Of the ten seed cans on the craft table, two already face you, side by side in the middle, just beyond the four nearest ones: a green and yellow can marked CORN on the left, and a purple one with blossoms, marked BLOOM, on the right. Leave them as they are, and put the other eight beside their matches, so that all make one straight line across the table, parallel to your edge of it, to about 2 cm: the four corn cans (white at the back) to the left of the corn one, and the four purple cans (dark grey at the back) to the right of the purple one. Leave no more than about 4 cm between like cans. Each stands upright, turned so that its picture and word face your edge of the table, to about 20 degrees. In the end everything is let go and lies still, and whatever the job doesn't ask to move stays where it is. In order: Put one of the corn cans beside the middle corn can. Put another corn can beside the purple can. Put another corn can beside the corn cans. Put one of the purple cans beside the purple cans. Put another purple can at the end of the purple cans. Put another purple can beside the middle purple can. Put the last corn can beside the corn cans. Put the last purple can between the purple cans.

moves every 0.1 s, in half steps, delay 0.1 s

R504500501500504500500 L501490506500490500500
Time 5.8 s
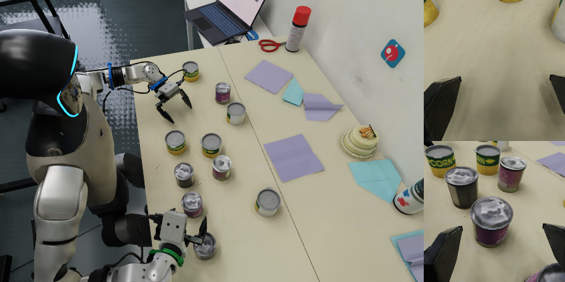C557 R486668299526542587596491475080e429648252 L475682389559560446428508431080e406646396

R510500503498510502500 L501480510498482502500
R517498506496516503500 L504470518498470500500
R519496510496518503500 L507466523498464500500
R526496513496524503500 L506470529498456500500
R528496512497528504500 L506474531498454500500
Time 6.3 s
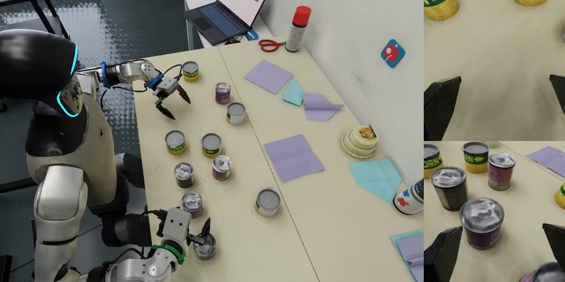C557 R490669299535544583593491465080e429649253 L476678392567561458442507419080e403646395

R530496514497530506500 L505480536498452500500
R532496516497532506500 L505482540498452500500
R534500516497534506500 L504488542498452500500
R534502516495536509500 L502490544498452500500
R536504515495538509500 L504492544498452500500
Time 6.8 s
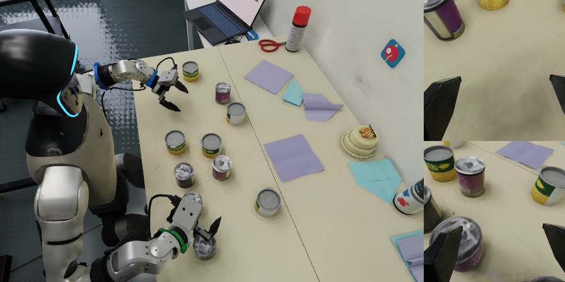C557 R497668302551547572583492445080e433651255 L477675399577561481472506404080e401647393

R536506515495538511500 L502494546498452500500
R536510515495540511500 L500496546498452502500
R536512515494540513500 L498498547498452502500
R536512513494540513500 L498498547498454502500
R536512511492540513500 L498500547498454502500
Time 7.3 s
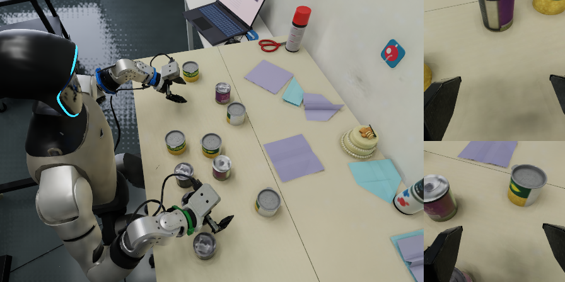C557 R509667306570552549560496420080e445659268 L478673410579560512512504401080e407654389

R536514509492542513500 L498500547498454502500
R539516507491544511500 L498500545498452502500
R539514507491542511500 L496500547498452502500
R540510509493540511500 L494500547499452504500
R537506519497536510500 L492500545499452504500
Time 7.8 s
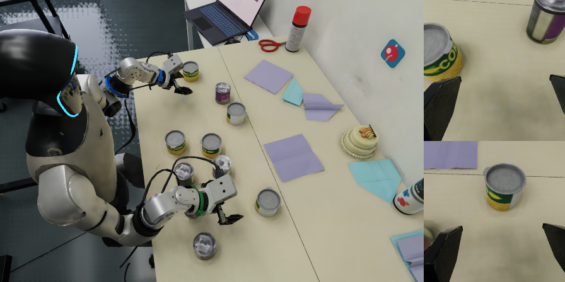C557 R518669308578559522529497404080e455662287 L480672420571560537546501411080e418659385

R537504519497538508500 L494500543499452504500
R538500511495540507500 L493500541501452504500
R538498511497538506500 L495498539500452502500
R534496512499536504500 L495496535500454502500
R532494514498532502500 L498494531500458502500e550490485
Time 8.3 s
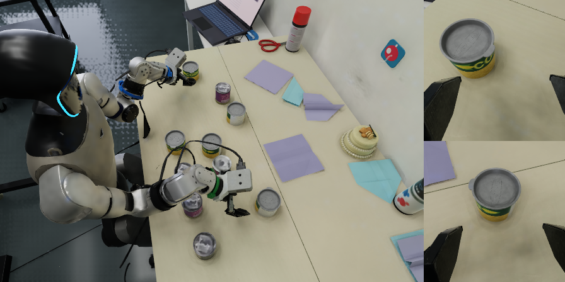C557 R526671310575566499499499400080e460658302 L479672429552561559575499434080e432661379

R522490511498520500500 L501494522502472502500
R520486513498516498500 L506494515502476500500
R520484515498514498500 L512490511502478500500
R523482519498516498500e518478514 L512488513502474500500
R516484516497508496500e513484506 L507490509502484500500
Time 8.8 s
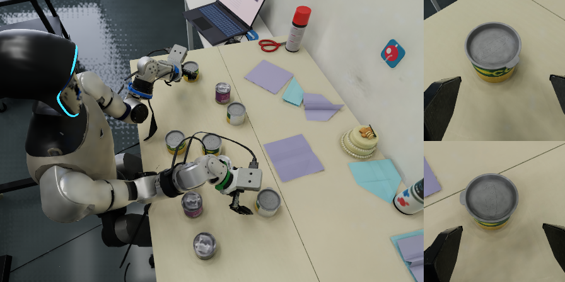C557 R530673311571569486481500402080e462653308 L478672434537562569589499454080e440659377

R515482522501508496500 L507490509502482500500
R518478526501510496500 L509486509504478499500
R519478522499512496500 L513484510504476499500
R514480516497506496500 L511488507504486501500
R510480513497500494500 L512488502506496499500
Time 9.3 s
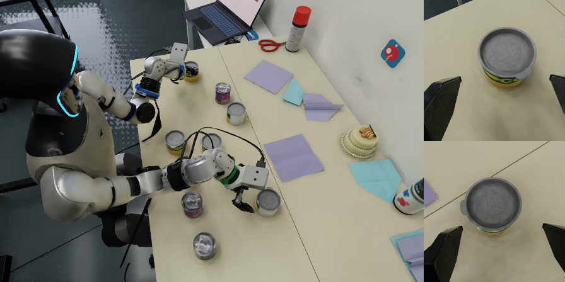C557 R532673311567571478469500405080e464650310 L477671437523563574596499472080e446656374

R508476515497496492500 L514488496506502499500
R510474517497494490500 L516484496506504499500
R508474517497494492500 L516484496506504499500
R508474517497494492500 L516484496506506499500
R506480513497496494500 L514486496504506499500
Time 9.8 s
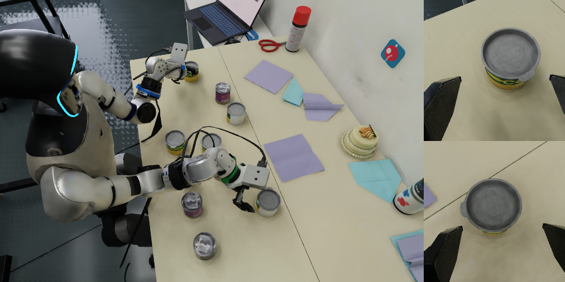C557 R533673312566571477468500405080e465649311 L477672438519562576597499476080e447656374

R505488507 L512490498
R503492504 L506494499
R502496502 L502496500
hold
hold
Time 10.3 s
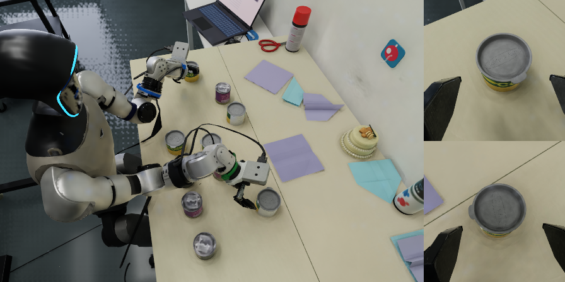C557 R534671313568570477469499405080e465649311 L478670437521561576596500474080e447655374

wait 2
R512512498 L504512516498496500500
R526526497 L508524531496494501500
R533538494 L510538543494494501500
R533542494 L510544543494494501500
R522530497 L506532527496496501500
